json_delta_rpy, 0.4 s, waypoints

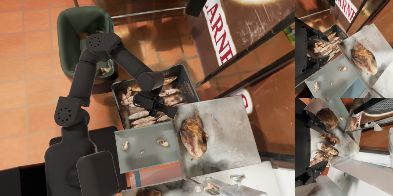R 266 -442 148, 76 30 -58, 37 -93 1, 108. L 389 236 111, 38 -2 -92, -53 -83 -20, 59. Camera 194 59 1148, 13 23 -96, 98 -18 9

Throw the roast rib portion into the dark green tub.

{"left": {"position": {"x": 2.6, "y": -21.6, "z": -14.2}, "rotation": {"roll": -1.0, "pitch": 2.6, "yaw": -0.1}, "grip": 0.56}}
